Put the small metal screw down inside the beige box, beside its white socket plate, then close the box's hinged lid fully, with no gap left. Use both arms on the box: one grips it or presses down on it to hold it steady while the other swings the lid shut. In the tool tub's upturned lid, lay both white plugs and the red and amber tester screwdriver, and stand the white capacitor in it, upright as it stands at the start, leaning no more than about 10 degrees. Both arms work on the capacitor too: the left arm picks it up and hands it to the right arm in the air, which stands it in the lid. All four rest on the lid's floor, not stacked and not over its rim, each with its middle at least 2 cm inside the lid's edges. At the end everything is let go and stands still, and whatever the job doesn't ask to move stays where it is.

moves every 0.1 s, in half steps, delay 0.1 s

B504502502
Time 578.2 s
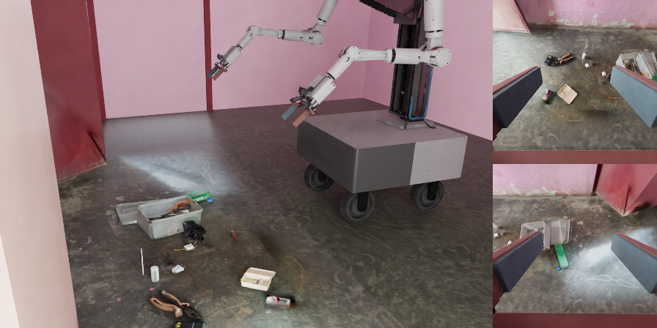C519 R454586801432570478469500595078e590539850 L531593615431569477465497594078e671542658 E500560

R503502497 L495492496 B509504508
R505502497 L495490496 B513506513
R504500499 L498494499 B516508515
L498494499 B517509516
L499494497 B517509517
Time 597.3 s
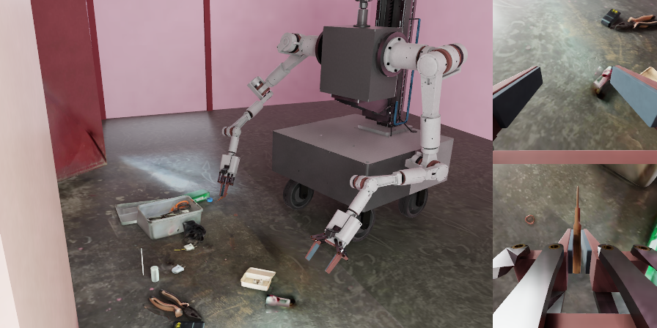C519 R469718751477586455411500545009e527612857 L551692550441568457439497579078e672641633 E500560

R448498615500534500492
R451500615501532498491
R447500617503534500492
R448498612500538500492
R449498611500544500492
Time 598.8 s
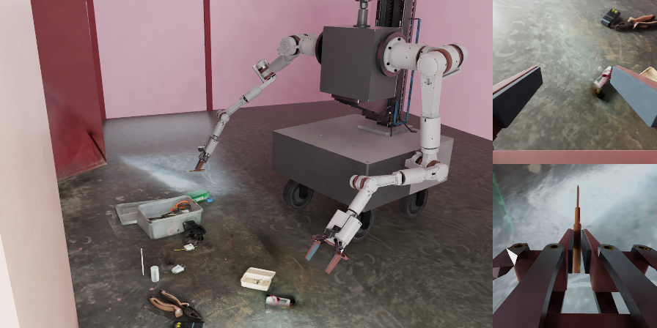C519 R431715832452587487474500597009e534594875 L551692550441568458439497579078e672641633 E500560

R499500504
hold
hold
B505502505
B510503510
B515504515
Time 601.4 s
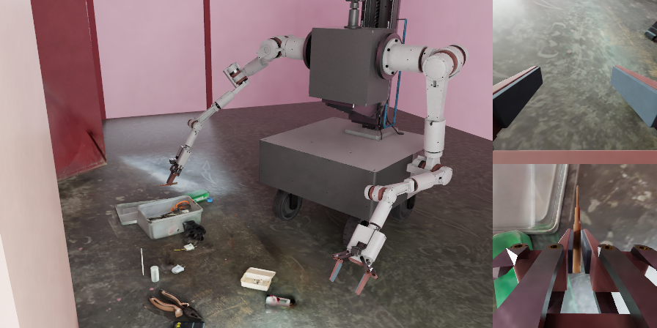C519 R399715778454586480459500591009e494593838 L567692521449568448426497568078e672641623 E500560

B519504519
B519504519
B519504519
B519504519
B520504518
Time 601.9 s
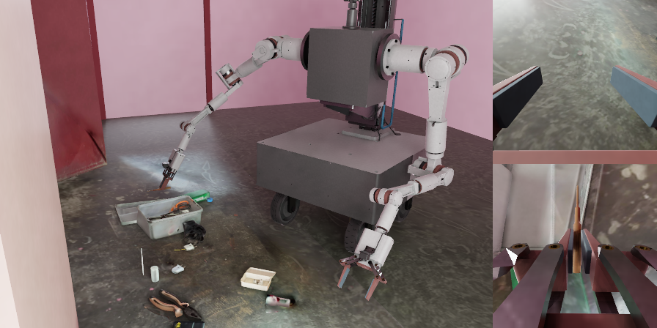C519 R393715764455586478455500589009e485593827 L572692514451568446424497564078e673641621 E500560

B520504519
B520504519
B519504519
B519504519
B519504519
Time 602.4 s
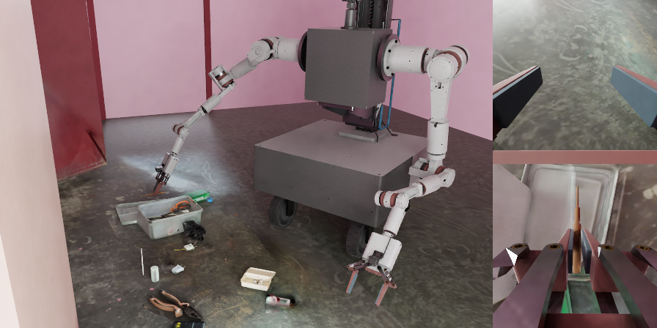C519 R387715749456586476451500587009e476593816 L577692507454568444421497561078e673641618 E500560

B519504519
B519504519
B515503513
B510502508
B505501504
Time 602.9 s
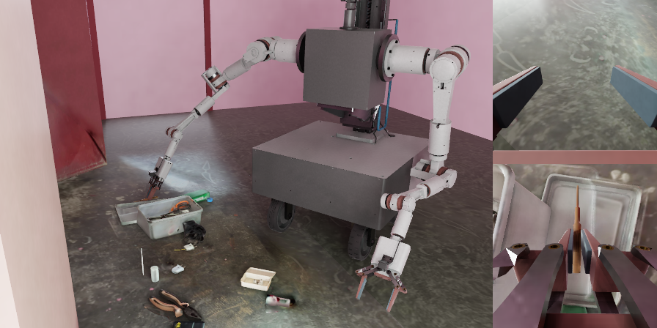C519 R383715735457586474448500585009e469594806 L582692501456568442418497558078e674641616 E500560

hold
hold
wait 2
R495518496
R491534492
R493540490
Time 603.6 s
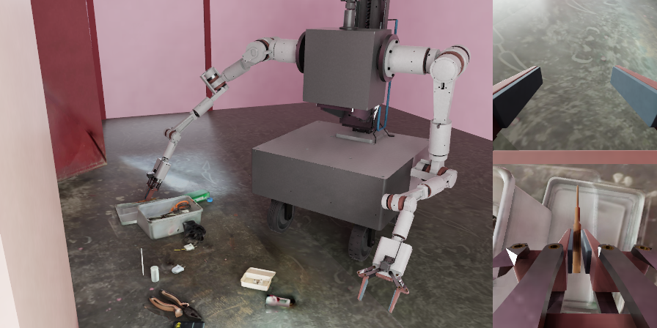C519 R381717733457586474447499585009e468595803 L583692500456568442418497557078e674641616 E500560

R491542492
R494538495
R498530494
R500526497
R500526497
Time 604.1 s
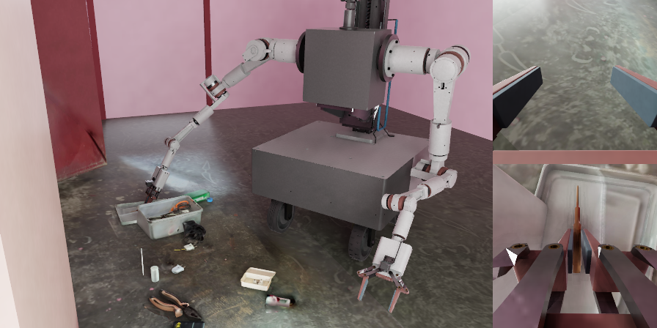C519 R379726731457586474448499585009e469603797 L583692500456568442418497557078e674641616 E500560

R502516499
R502504499
hold
hold
R500502500499498498521
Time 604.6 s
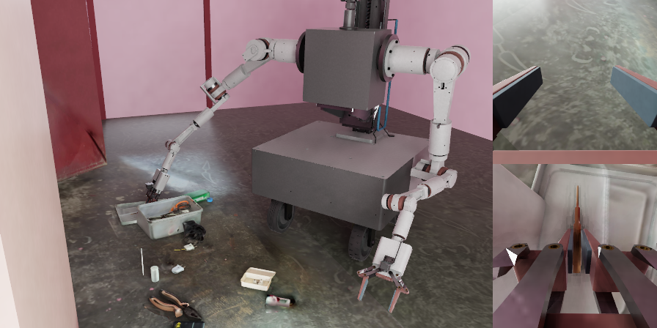C519 R380729731457586474448500585009e469605795 L583692500456568442418497557078e674641616 E500560

R500502500499498498521
R500502500500500500518
hold
hold
hold
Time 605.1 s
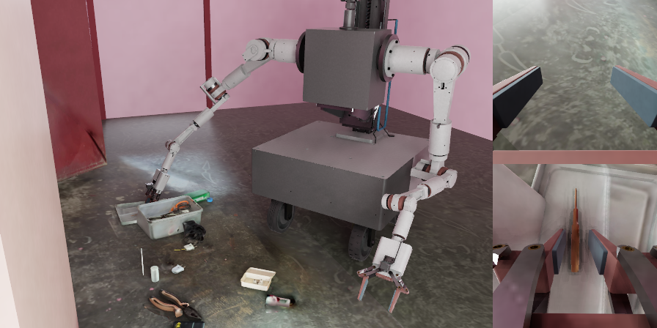C519 R380729731457587473447500585029e469604796 L583692500456568442418497557078e674641616 E500560

hold
R506482505
R514464509
R517448512
R521438512
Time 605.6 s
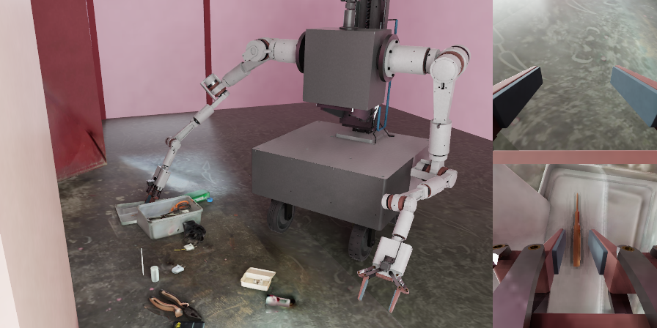C519 R382723732457586473447500585029e469600800 L583692500457568442418497557078e674641616 E500560

R518430507502498499500
R516424501502494499500
R520430480501494502500
R526440465503496500500
R544456436505482496500
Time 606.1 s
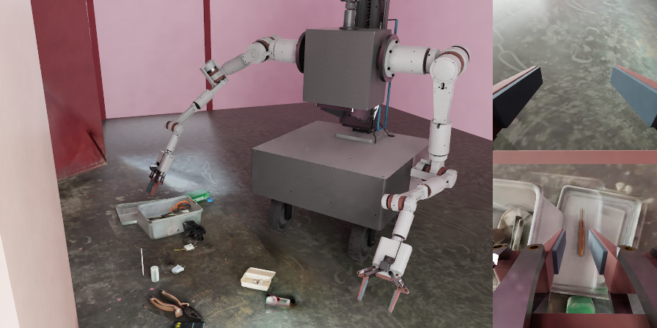C519 R387705730459587473445500583029e466586808 L583692500456568442418497557078e674641616 E500560

R557470416509468496500
R563480404512458493500
R565486398514450492500
R565490393512454493500
R564494393511460494500
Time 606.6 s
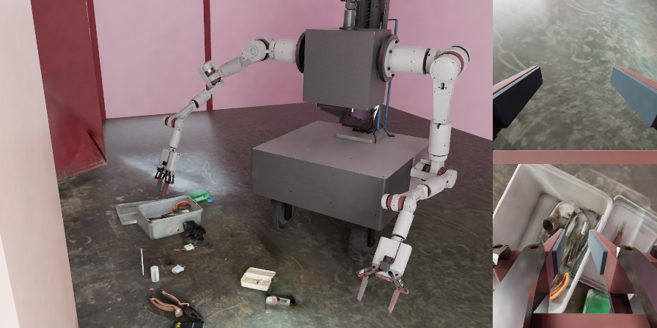C519 R404699708474593472419495559029e461590802 L582692500456568442418497557078e674641616 E500560

R567496394511460494500
R567496394511460494500
R569500392512460493500
R568502388511458492500
R569504390511454492500
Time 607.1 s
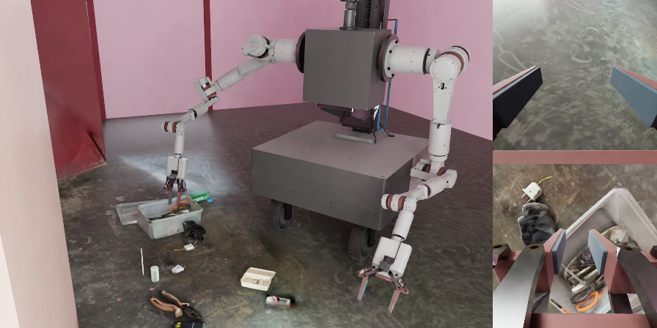C519 R423699681491597478403496522029e457606781 L582692500456568442418497557078e674641616 E500560

R567508394512452493500
R568514391510462497500
R569520392508472501500
R570530397508470501500
R569536400510466503500
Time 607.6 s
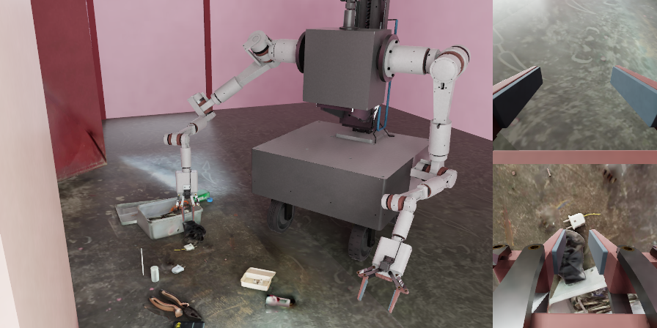C519 R441704654501599488401499485029e454617749 L583692500456568442418497557078e674641616 E500560

R563538412510468503500
R555540420508472501500
R544532439508474501500
R535524451508476501500
R523522465504486502500
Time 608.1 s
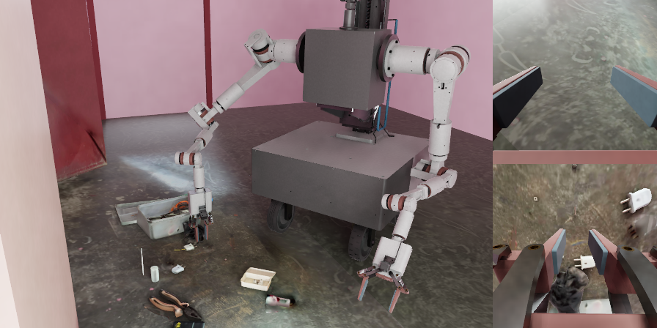C519 R455714634501600498409499458029e459622723 L583692500457568442418497557078e674641616 E500560

R518520474501494502500
R514524485
R510528490
R505516496
R503504500
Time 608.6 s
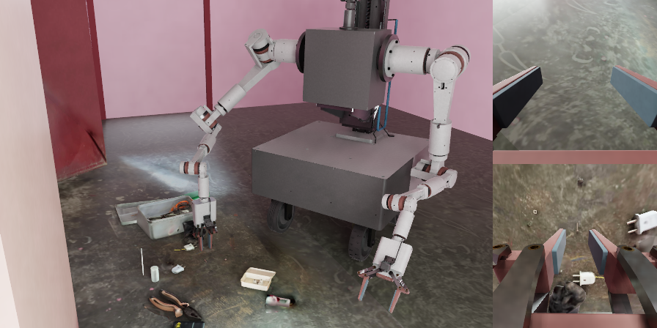C519 R459719628500600499411499454029e462622715 L583692500457568441418497557078e674641616 E500560

hold
hold
R499516498500504500485
R496530498500508500485
R498534501502508499490
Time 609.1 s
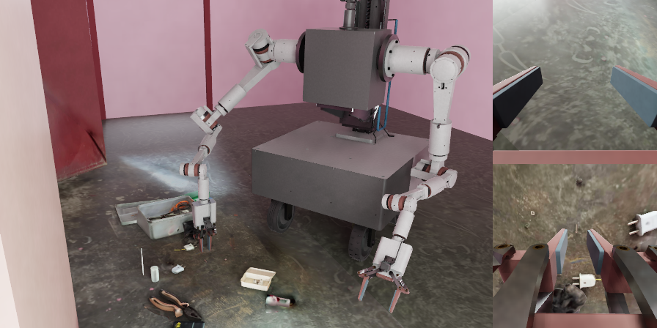C519 R458722628499600499410499455020e463623714 L583692500457568441418497557078e674641616 E500560

R498534501502508499500
R500526500
R503520500
R500520500
R500520500
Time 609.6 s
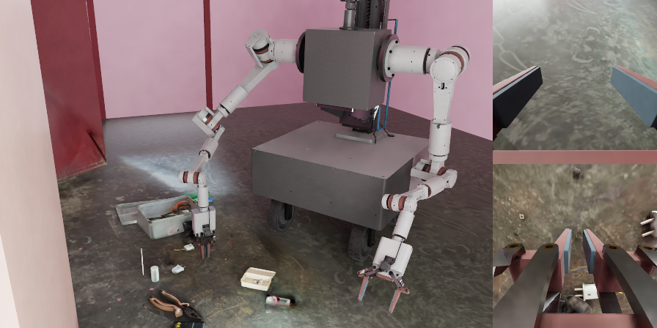C519 R458729628500600500408500460014e466624712 L583692500457568441418497557078e674641616 E500560

R503518500
R501518502
R500510500
hold
hold
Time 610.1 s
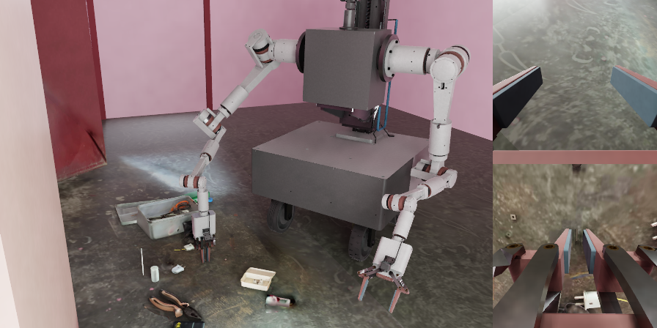C519 R458733628500600500408500460014e467625711 L583692500457568441418497557078e674641616 E500560

hold
R500502500500500500486
R500502500500502500486
R500500500500502500494
hold
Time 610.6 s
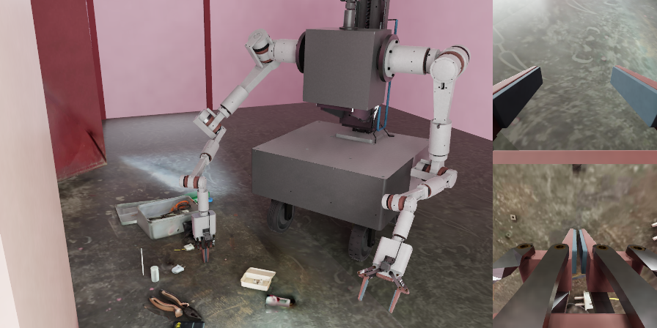C519 R458733628500600500408500460004e467625711 L583692500457568441418497557078e674641616 E500560

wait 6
R502484499 L488504514500508500500
R505466496 L476508528500514500500
R520462480500510497497 L462514549502524499500
R536464465501520494497 L448520567502534499500
R556474445501528494497 L438522580500538500500
